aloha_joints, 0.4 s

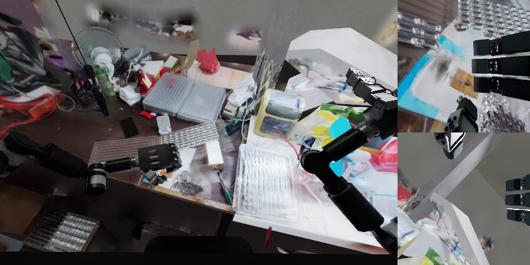R joints 115 -55 -112 -92 82 -90 -42, 526 -475 530, 97 20 -13, -21 98 -5, 114, tips -112 -40 144, -161 -173 131, -136 -195 131, -109 -214 123. L joints -130 -52 -144 -55 -63 -66 13, 490 145 19, 11 5 -99, 81 -59 6, 20, tips -111 71 127, -95 95 122, -70 112 122, -48 131 116. Torso joints 11. Base. Camera 42 1 805, 67 0 -74, 1 -100 0
[-2.264, -0.899, -2.517, -0.959, -1.102, -1.145, 0.221, 0.17, -0.111, 0.071, 0.127, -0.095, 0.095, 0.122, -0.070, 0.112, 0.122, -0.048, 0.131, 0.116, 2.007, -0.953, -1.958, -1.613, 1.428, -1.578, -0.735, 1.00, -0.112, -0.040, 0.144, -0.161, -0.173, 0.131, -0.136, -0.195, 0.131, -0.109, -0.214, 0.123, 0.011, 0.000, 0.000, 0.000]

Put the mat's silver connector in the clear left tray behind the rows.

[-2.261, -0.883, -2.513, -0.967, -1.095, -1.159, 0.225, 0.16, -0.111, 0.071, 0.127, -0.094, 0.094, 0.122, -0.070, 0.112, 0.122, -0.048, 0.130, 0.115, 2.007, -0.953, -1.958, -1.613, 1.428, -1.578, -0.735, 1.00, -0.112, -0.040, 0.144, -0.161, -0.173, 0.131, -0.136, -0.195, 0.131, -0.109, -0.214, 0.123, 0.011, 0.000, 0.000, 0.000]
